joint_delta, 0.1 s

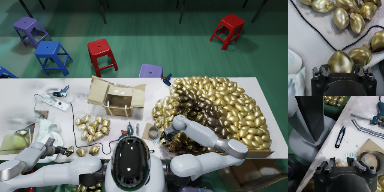R joints -10 20 -51 121 7 -15 -68, 253 -177 134, -19 37 -91, 89 45 0, 31. L joints 31 15 63 -86 -67 8 41, 211 568 61, 20 -32 -93, -42 -88 21, 68. Camera -98 -47 1413, 52 0 -85, -1 -100 -1

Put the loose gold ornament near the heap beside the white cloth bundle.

R500500500500500500500499 L533463511546484463489468
